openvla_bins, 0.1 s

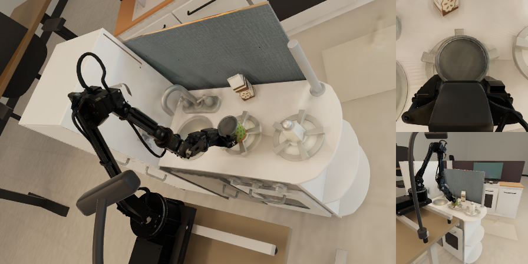R 80 15 814, 71 -19 68, 70 18 -69, 51. Camera 700, -58 -39 -72

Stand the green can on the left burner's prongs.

128 128 128 128 128 129 255
